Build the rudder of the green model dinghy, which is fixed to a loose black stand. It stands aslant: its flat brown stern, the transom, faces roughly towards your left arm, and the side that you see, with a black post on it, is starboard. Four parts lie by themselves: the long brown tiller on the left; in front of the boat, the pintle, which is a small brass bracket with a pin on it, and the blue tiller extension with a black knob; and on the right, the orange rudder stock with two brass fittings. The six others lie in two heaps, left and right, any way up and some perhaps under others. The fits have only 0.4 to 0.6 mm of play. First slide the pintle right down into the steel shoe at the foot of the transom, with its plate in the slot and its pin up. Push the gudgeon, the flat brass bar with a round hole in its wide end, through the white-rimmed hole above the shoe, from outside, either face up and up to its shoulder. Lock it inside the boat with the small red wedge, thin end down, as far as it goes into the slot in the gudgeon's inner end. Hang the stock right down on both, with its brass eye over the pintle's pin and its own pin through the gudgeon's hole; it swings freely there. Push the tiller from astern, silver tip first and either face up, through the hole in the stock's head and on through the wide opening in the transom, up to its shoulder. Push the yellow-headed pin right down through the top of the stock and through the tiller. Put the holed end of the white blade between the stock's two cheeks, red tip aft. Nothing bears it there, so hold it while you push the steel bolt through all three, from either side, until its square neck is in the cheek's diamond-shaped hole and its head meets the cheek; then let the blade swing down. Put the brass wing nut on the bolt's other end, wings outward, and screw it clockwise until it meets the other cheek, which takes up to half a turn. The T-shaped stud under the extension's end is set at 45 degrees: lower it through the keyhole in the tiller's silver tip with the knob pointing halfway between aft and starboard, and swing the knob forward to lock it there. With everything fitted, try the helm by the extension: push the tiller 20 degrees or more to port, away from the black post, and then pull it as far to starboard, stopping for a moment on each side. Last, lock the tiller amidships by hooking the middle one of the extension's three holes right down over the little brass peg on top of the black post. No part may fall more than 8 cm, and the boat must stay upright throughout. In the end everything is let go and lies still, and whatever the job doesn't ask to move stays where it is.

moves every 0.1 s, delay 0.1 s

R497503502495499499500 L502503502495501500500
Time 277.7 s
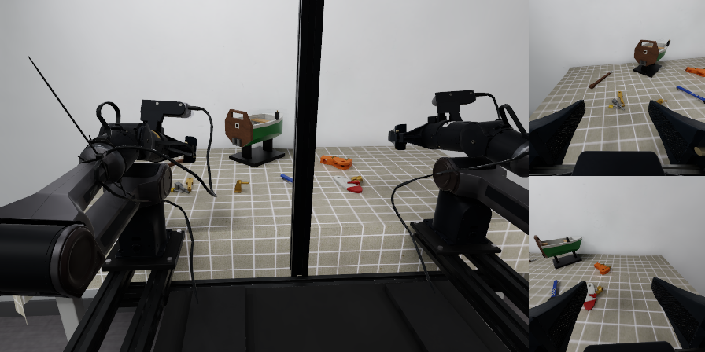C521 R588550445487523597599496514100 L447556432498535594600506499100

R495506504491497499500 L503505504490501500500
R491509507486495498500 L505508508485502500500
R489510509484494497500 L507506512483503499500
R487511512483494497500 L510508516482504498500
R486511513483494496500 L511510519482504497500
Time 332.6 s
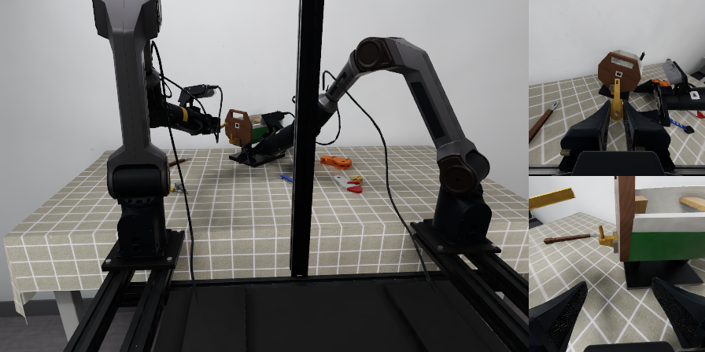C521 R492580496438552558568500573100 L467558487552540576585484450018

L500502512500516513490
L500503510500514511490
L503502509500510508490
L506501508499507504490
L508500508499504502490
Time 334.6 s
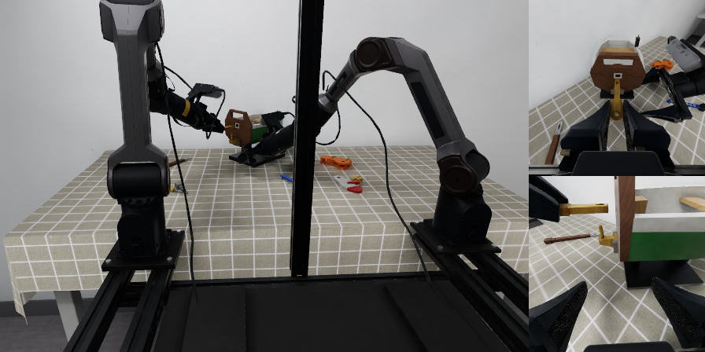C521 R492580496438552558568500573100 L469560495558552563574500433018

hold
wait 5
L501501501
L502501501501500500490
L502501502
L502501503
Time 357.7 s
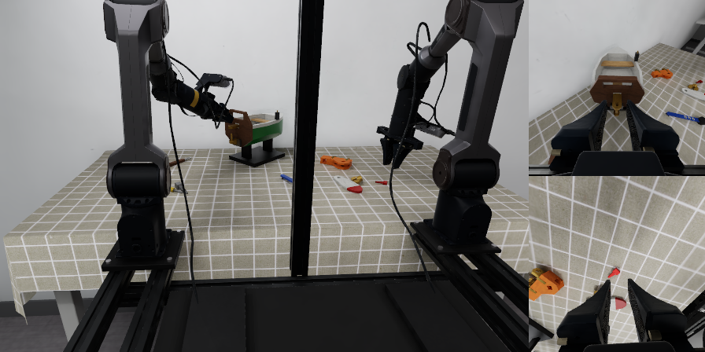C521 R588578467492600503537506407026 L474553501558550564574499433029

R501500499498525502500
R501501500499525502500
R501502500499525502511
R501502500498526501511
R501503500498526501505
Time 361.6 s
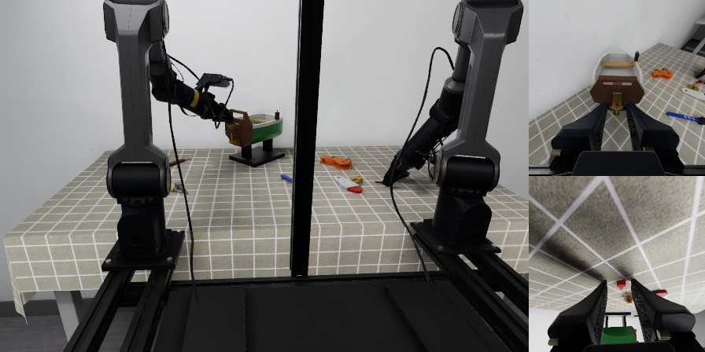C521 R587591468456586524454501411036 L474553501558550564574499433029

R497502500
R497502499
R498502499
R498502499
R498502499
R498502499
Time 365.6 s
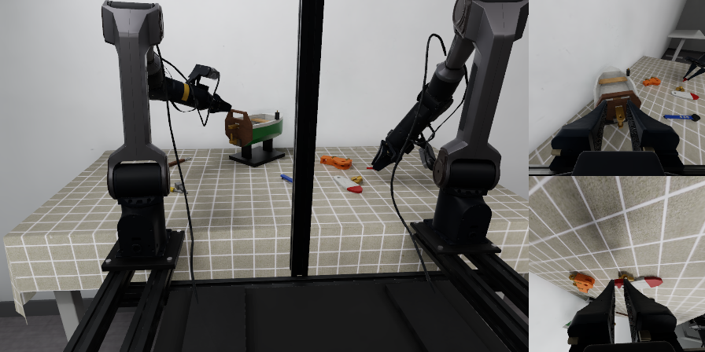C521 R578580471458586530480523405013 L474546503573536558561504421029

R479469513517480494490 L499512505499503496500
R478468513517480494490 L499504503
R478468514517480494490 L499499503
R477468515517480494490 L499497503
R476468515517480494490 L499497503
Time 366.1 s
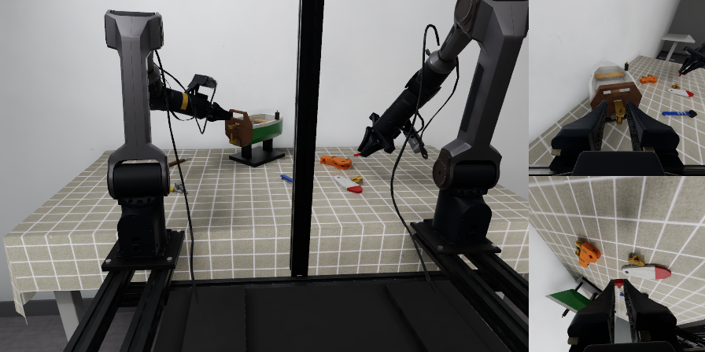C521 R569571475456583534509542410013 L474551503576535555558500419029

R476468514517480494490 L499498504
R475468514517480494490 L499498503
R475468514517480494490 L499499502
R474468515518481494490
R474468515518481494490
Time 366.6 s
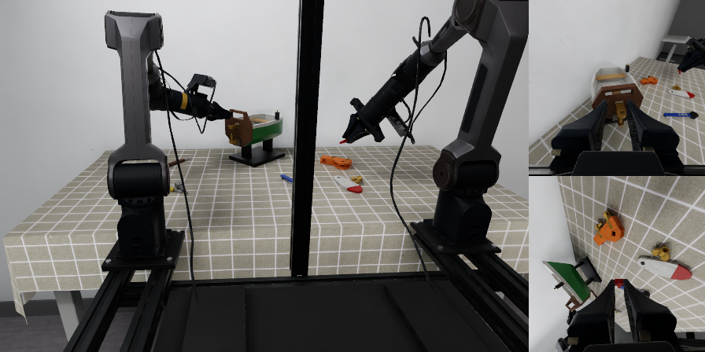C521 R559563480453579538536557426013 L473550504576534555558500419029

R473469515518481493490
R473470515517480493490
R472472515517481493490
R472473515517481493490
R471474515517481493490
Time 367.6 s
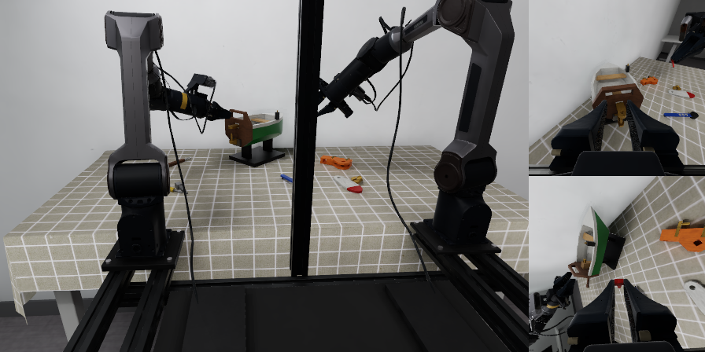C521 R534548492445571544573566484013 L473550504576533555558500419029

R468478517518482492490
R467479517519482493490
R467480517519483493490
R467481518519483492490
R466482518519484492490
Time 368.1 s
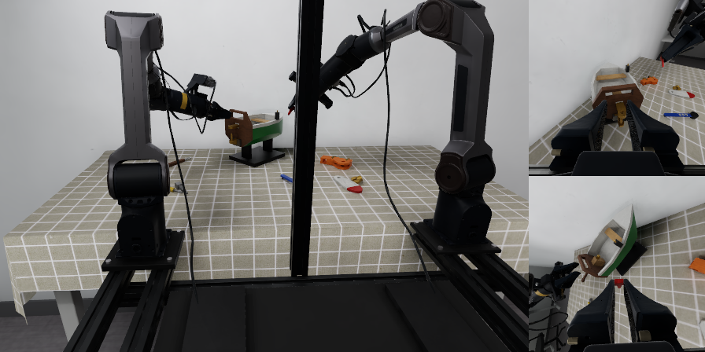C521 R520544499442567545580558517013 L473550504576533555558500419029

R466483518520484492490
R465484518520484492490
R465485519520484492490
R465486519520484492490
R465488518520485492490
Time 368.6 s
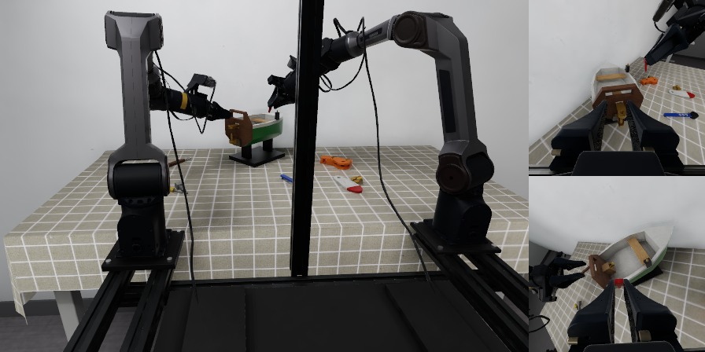C521 R505544506439563547578540548013 L473550504576533555558500419029

R467489517520486493490
R470490516518488494490
R481488512513492496490
R484489510511493497490
R485489509511494497490
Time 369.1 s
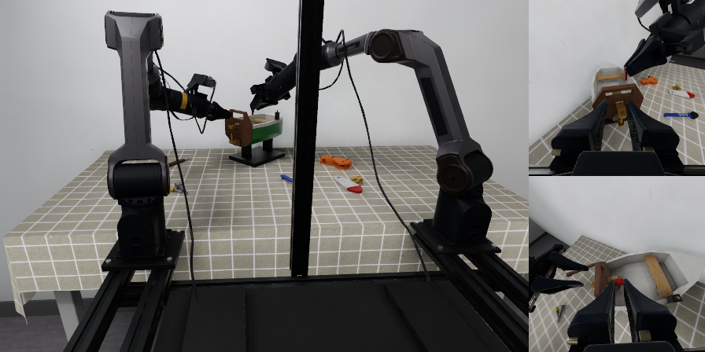C521 R492546512436560548571521567013 L473550504576533555558500419029

R488489508510495498490
R491491505507497499490
R494492504506498500490
R496492504505498500490
R497491504505498501490
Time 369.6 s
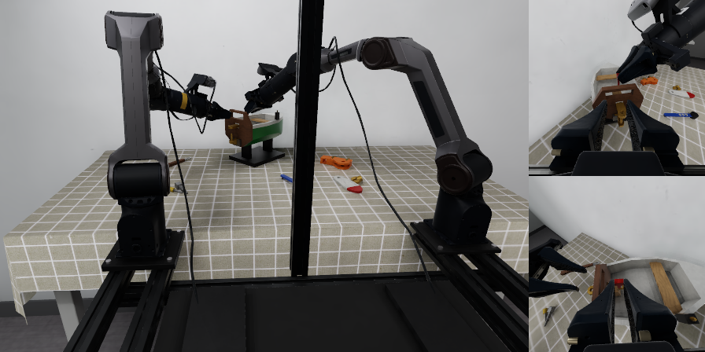C521 R488550513436559549568513572013 L473550504576533555558500419029

R498491503504499501490
R498491502503500502490
R499493500
R499493500
R500492500
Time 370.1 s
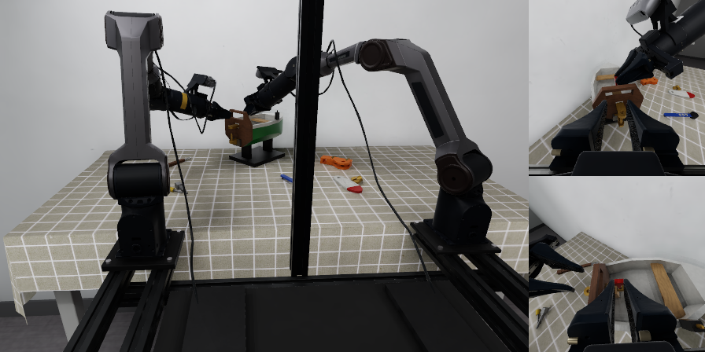C521 R488552514436558550567511573013 L473550504576533555558500419029

R500489500
R500487501
R500487501
R500486501
R500487501
R500488500
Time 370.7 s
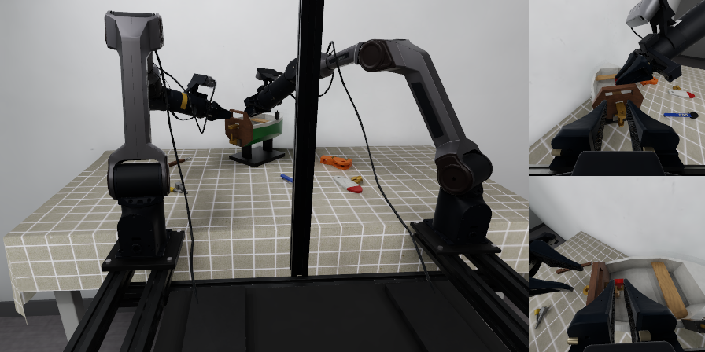C521 R487553514436558550567511573013 L473550504576533555558500419029

R500489500
R500492500
R500497500
hold
R500502498
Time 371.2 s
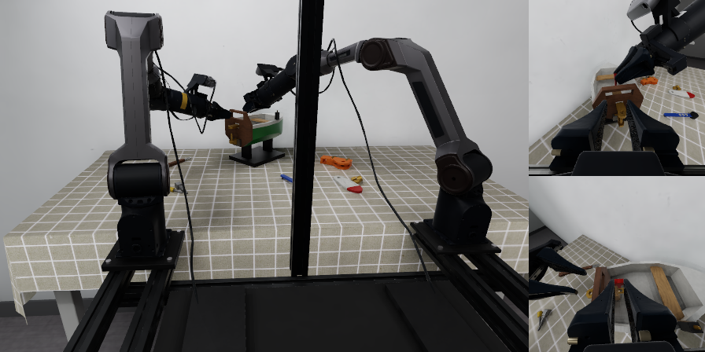C521 R487549514435556551567511573013 L473550504576533555558500419029

R500502498
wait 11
R501502502
R503505503501499500490
R502504503
R502505503
R504505505502500501490
R504505506
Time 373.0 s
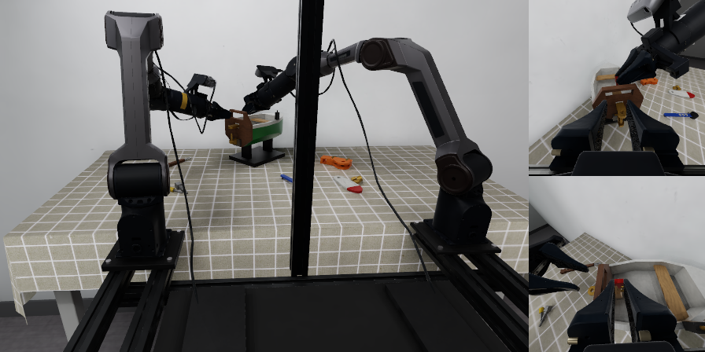C521 R487551513434557549565511575013 L473550504576533555558500419029

R504503507
R504500508501502501490
R504500508
R504500507
R504500507
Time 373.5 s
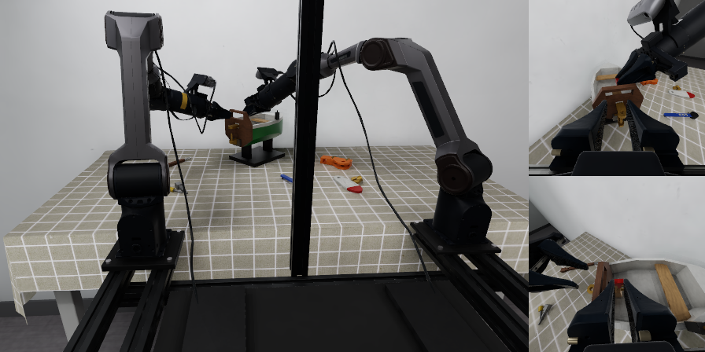C521 R487552513433556549564511576013 L473550504576533555558500419029

R503500506
R502501505
R500501503
hold
hold
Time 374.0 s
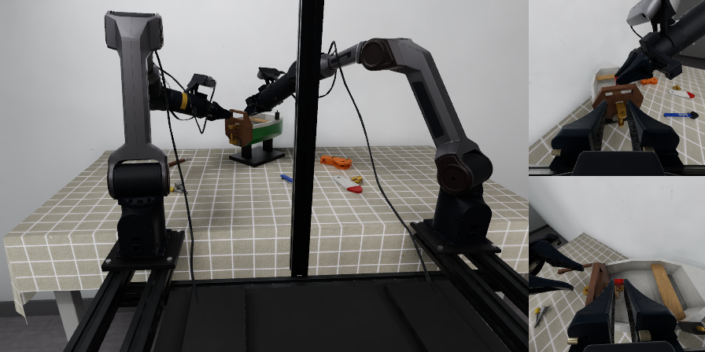C521 R488552514434556550565510575013 L473550504576533555558500419029

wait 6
R498501498
R497502497
R497503497
R497505497
R497505496
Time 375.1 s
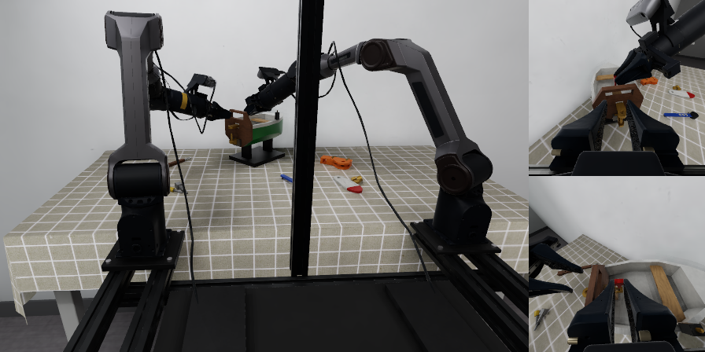C521 R488551515434555551566511574013 L473550504576533555558500419029

R498505496
R498504496
R498504496
R498505496
R499505496
R499504496
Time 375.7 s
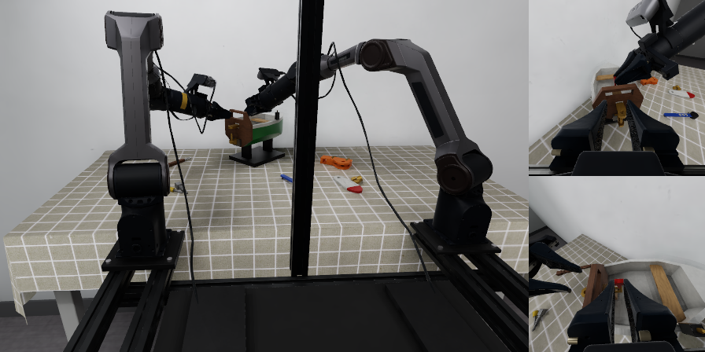C521 R488552515434555551566511574013 L473550504576533555558500419029

R499502497
R499501498
hold
R499500498
R499500498
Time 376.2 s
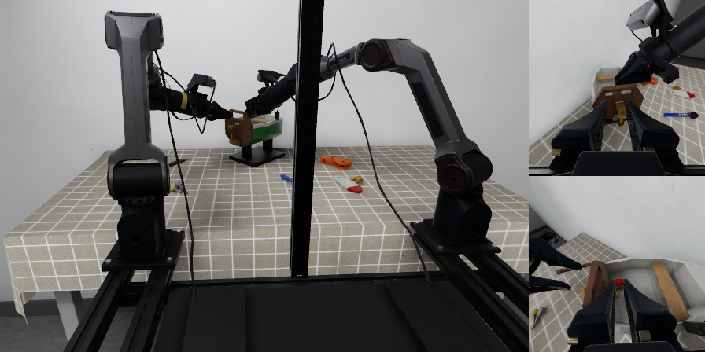C521 R488554514434556551566511574013 L473550504576533555558500419029

R500500500
R501500502499501500490
R502500502
R502500501500500500490
R500500499
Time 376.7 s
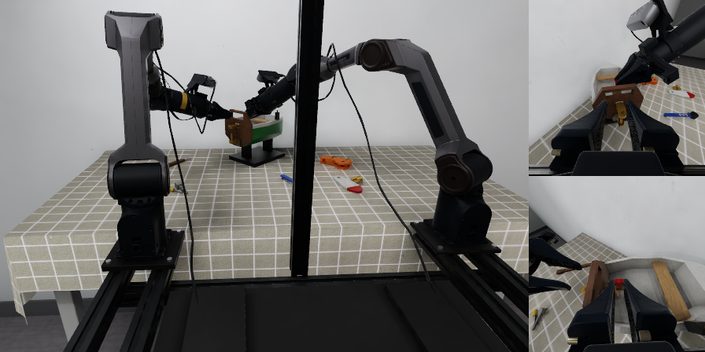C521 R488554514434556551566511574013 L473550504576533555558500419029

R498500497
R498501497
R499502499
hold
hold
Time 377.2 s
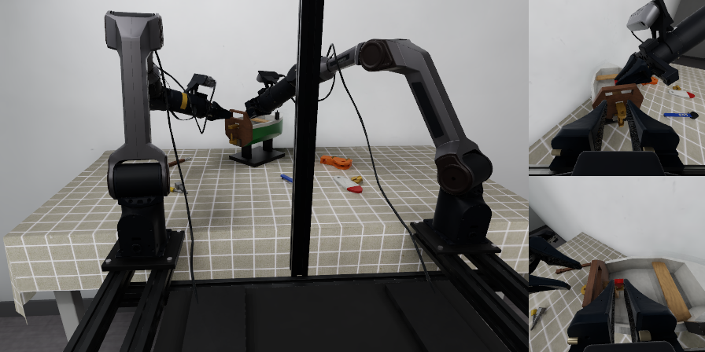C521 R488554514434555551566510574013 L473550504576533555558500419029

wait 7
R500503500
R499506499
R499508499
R499509499
R500508499
R500507499
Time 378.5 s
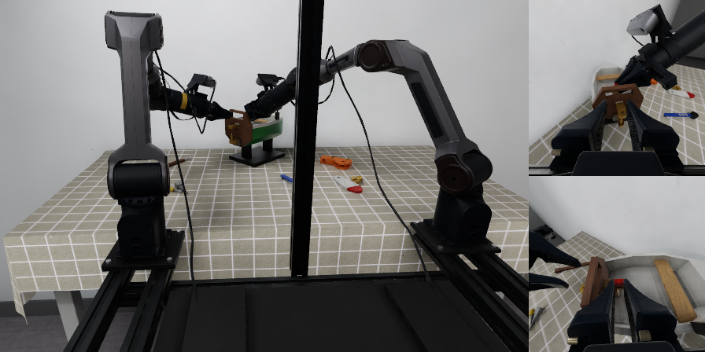C521 R487556514434555551566510574013 L473550504576533555558500419029

R500506499
R500507499
R500505499
R500505499
R500505498
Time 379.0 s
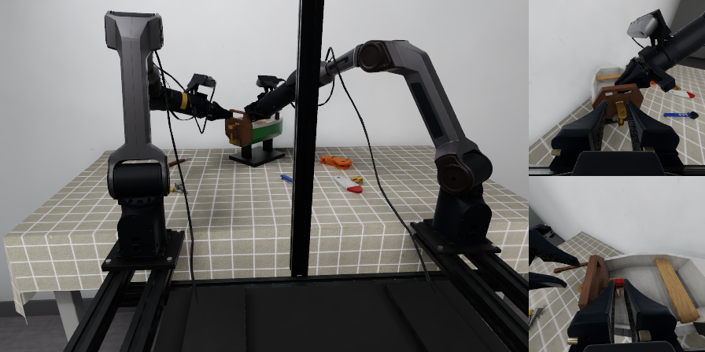C521 R487557514434555552566510574013 L473550504576533555558500419029

R500505499
R500505499
R500505498
R500505499
R500504499
R500504499
R500504499
R500504499
R500503499
R500503499
R500503499
R500503499
R500503499
R500502499
R500502499
R500502499
R500502499
R500502499
R500502499
R500502499
R500502499
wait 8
R500500499
R501501500
R502501502
R502501502
R503500502
R501500501
R500500499
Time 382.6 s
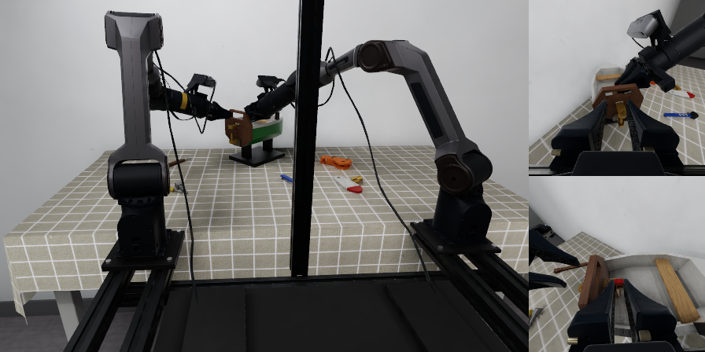C521 R487557514434554552566510574013 L473550504576533555558500419029

R500501499
R500502500
R501502501
R502502501
R502502501
R502502501
R502502501
R502502502
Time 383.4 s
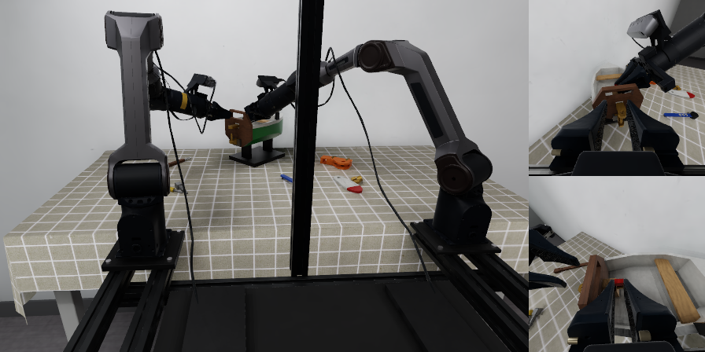C521 R487557514434554552566510574013 L473550504576533555558500419029

R502502501
R502502501
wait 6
R500500501
R500498501
R500497502500501500514
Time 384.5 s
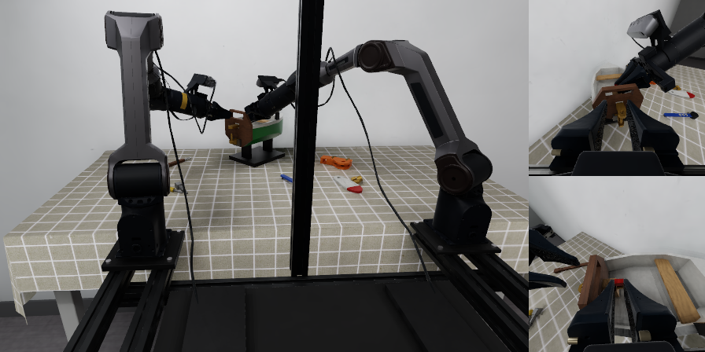C521 R487557514434554552566510574013 L473550504576533555558500419029

R500496502500501500512
R500496502500500500508
R499494501
R501491499
R503486496
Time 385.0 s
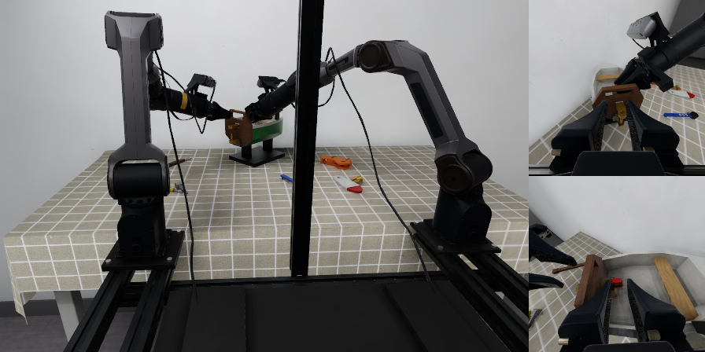C521 R488558514435555552567511573024 L473550504576533555558500419029

R509481492
R514475489
R515473490501499500500
R514468495502500501500
R514469498502500501500
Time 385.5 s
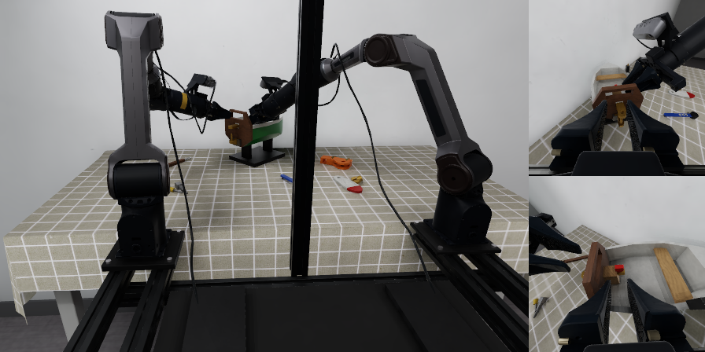C521 R491558509435559548565511575024 L473550504576533555558500419029

R514471500502501501500
R515471502503501501500
R515472502503501501500
R518473502502501500500
R521473501501500499500
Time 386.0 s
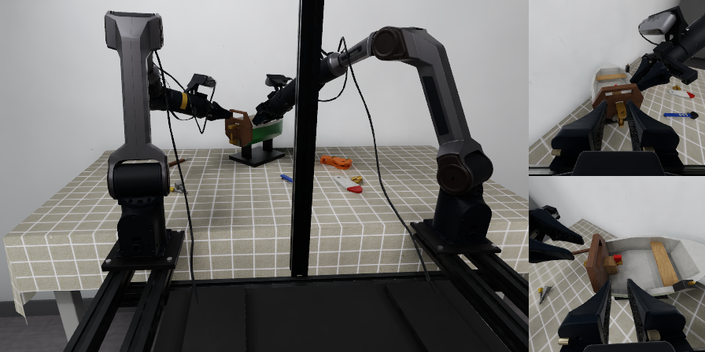C521 R496557506437563545564510576024 L473550504576533555558500419029

R527474500500500497500
R531476499500499496500
R537477499500499494500
R541472500501498493500
R530469503503499496500
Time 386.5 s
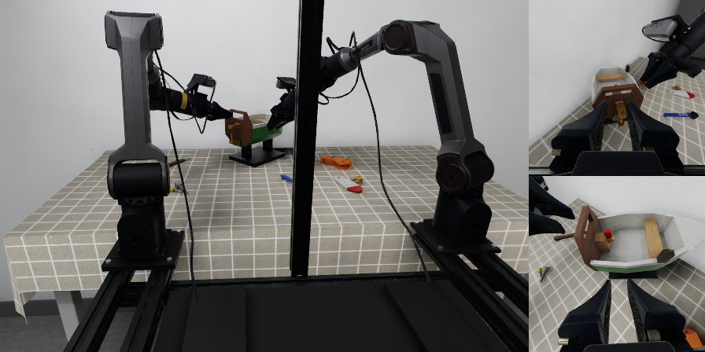C521 R509560502443574536562510578024 L473550504576533555558500419029

R531472505503499495526
R534476506502498493526
R538478506501498492514
R540482509501497491500
R539484512502497491500
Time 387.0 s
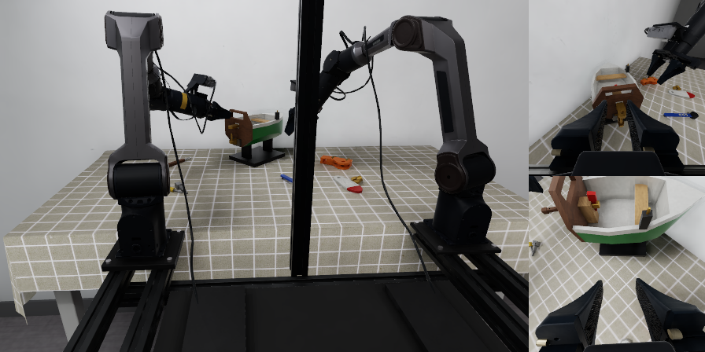C521 R524563499454585525559508581050 L473550504576533555558500419029

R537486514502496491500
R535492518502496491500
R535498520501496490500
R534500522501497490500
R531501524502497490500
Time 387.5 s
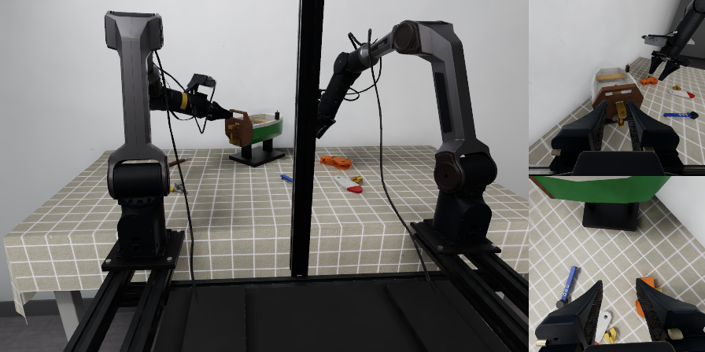C521 R539569500467593514553506584050 L473550504576533555558500419029

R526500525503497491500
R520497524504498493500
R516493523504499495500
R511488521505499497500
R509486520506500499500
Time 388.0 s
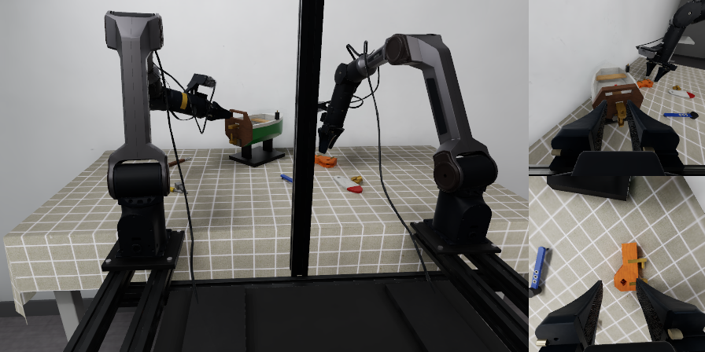C521 R549579504480598506549505587050 L473550504576533555558500419029

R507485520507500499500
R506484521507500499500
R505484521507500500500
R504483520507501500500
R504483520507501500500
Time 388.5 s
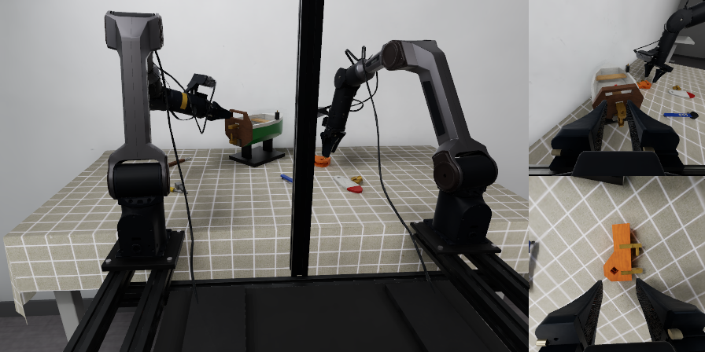C521 R552582506484599503548505588050 L473550504576533555558500419029

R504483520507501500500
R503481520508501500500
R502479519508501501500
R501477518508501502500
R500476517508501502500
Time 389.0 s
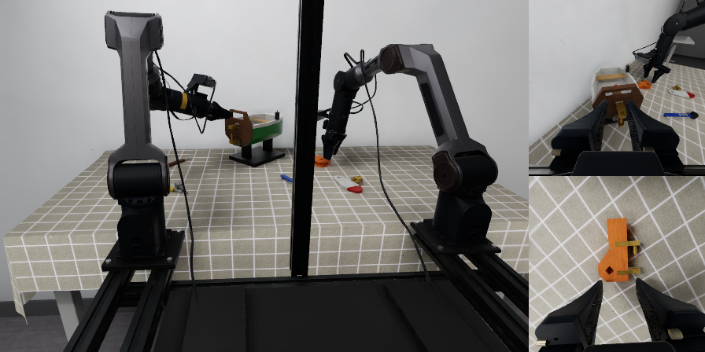C521 R553584507486599502547505588050 L473550504576533555558500419029

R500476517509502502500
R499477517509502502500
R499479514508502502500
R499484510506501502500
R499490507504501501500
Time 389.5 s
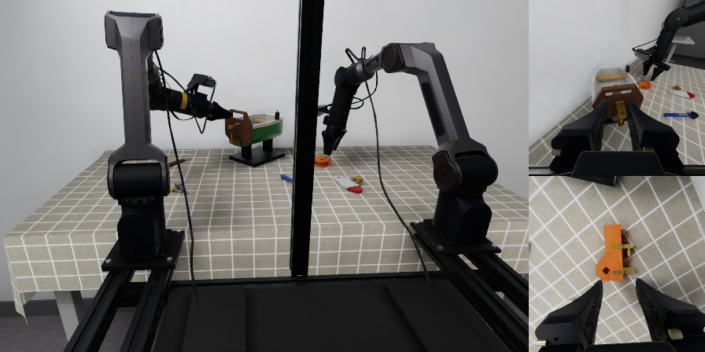C521 R553581509485599505547502588050 L473550504576533555558500419029

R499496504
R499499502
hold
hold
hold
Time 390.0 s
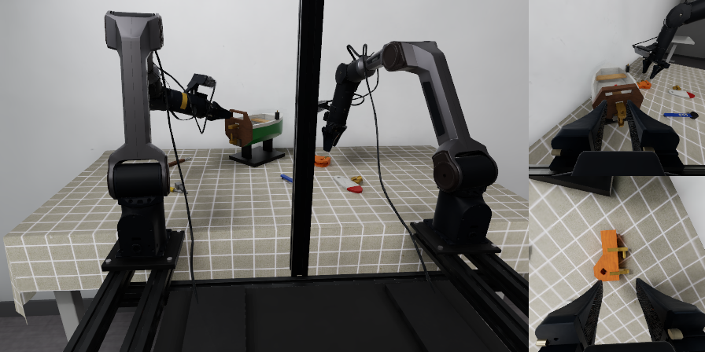C521 R553579511484598509548500588050 L473550504576533555558500419029

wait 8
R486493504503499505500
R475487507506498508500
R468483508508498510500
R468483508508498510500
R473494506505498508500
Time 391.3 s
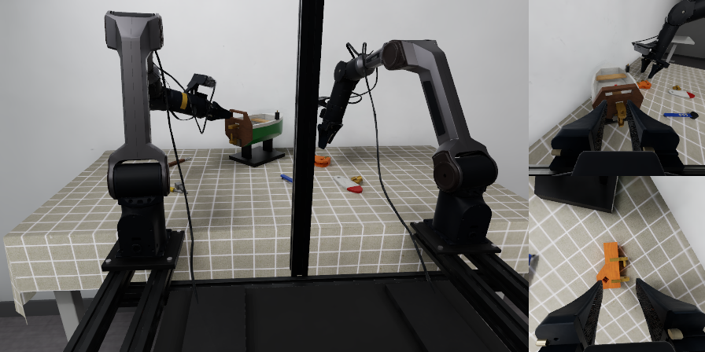C521 R548576512478597514548498588050 L473550504576533555558500419029

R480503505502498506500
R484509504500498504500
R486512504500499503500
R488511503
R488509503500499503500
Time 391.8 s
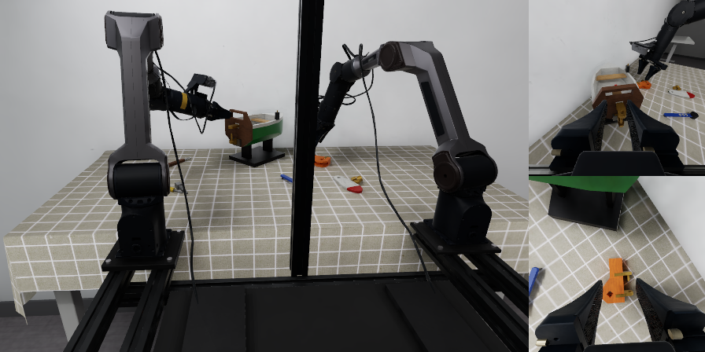C521 R541577514473595517547498588050 L473550504576533555558500419029

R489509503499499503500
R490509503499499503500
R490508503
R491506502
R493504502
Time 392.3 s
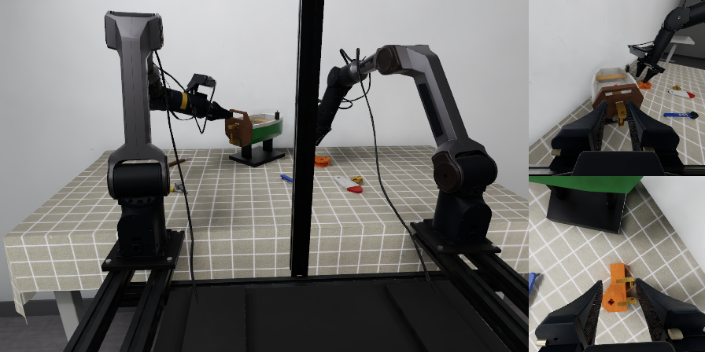C521 R539579515471594516547500588050 L473550504576533555558500419029

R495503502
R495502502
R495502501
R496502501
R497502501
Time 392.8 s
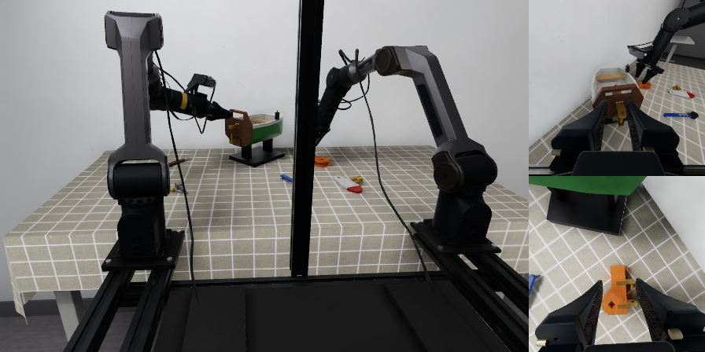C521 R538580515470594516547500588050 L473550504576533555558500419029

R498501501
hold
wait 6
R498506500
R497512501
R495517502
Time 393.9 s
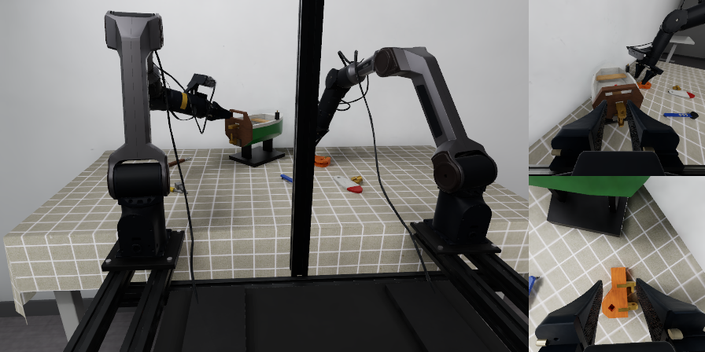C521 R537581515469594516547500589050 L473550504576533555558500419029

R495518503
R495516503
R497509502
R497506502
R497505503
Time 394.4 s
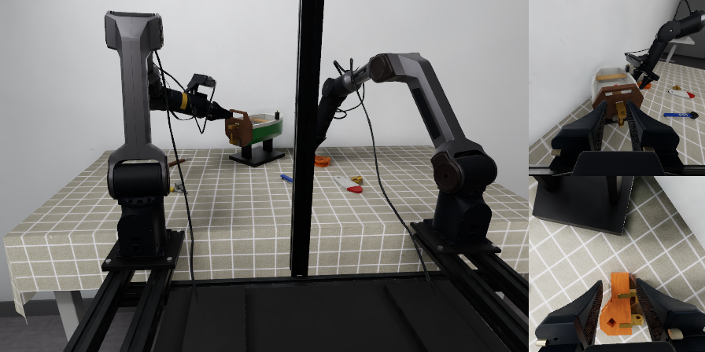C521 R535587516470594515546501589050 L473550504576533555558500419029

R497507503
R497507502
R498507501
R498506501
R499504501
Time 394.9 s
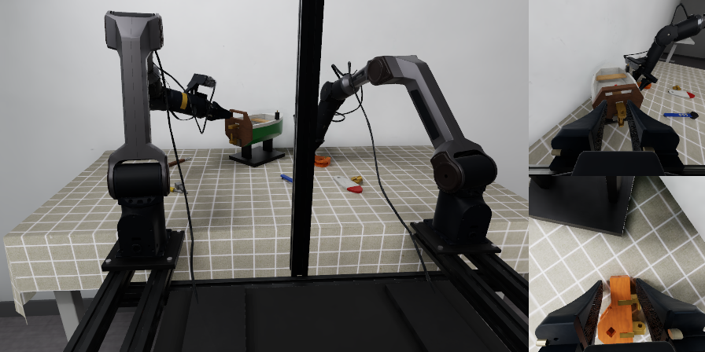C521 R534590517469594515546501589050 L473550504576533555558500419029

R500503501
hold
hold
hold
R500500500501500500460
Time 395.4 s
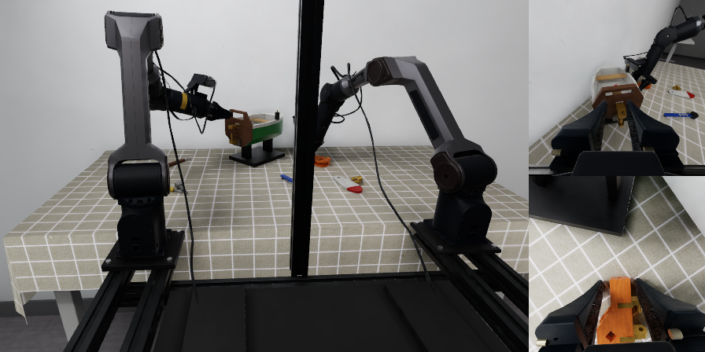C521 R534591517469594515546500589050 L473550504576533555558500419029

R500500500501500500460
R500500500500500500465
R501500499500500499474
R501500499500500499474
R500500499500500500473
